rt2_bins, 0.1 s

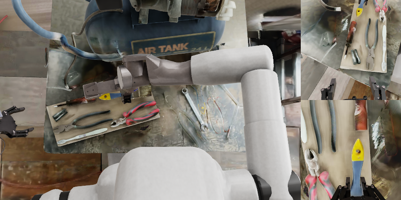R 322 93 55, -1 20 -98, 100 8 0, 21. L 256 423 124, 26 -66 -71, -93 -37 1, 70. Camera 104 15 1100, 18 -2 -98, -10 -99 0

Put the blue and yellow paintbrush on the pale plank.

0 129 129 127 128 128 128 255 128 128 128 128 128 128 0
